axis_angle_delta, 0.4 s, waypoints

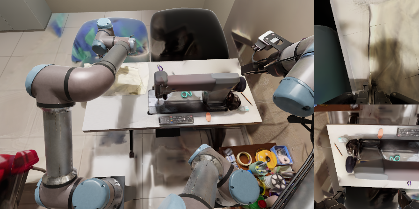R 371 -336 425, 49 -2 -87, 0 100 -2, 88. L 801 283 35, 1 2 -100, -97 24 0, 9. Camera 2 41 889, 48 -3 -88, -5 -100 0

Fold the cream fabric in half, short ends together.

right gripper: 8.8
left position: 0.0 0.0 -0.5; rotation: 0.71 0.08 0.70 0.4; gripper: 3.2
